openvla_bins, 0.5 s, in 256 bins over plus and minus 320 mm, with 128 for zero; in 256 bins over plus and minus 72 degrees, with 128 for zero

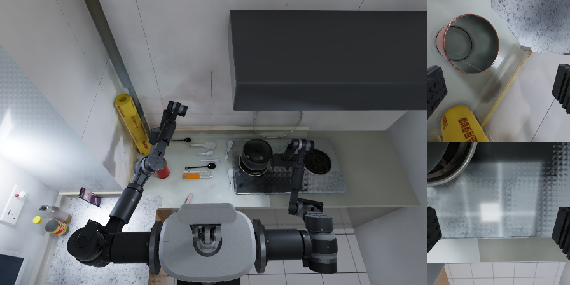R 400 155 1437, -1 52 85, 100 1 1, 80. L -324 41 1375, -33 83 44, -59 18 -79, 80. Camera 1444, 2 -52 -85

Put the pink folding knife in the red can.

128 128 128 128 128 128 255 143 124 115 119 136 155 255
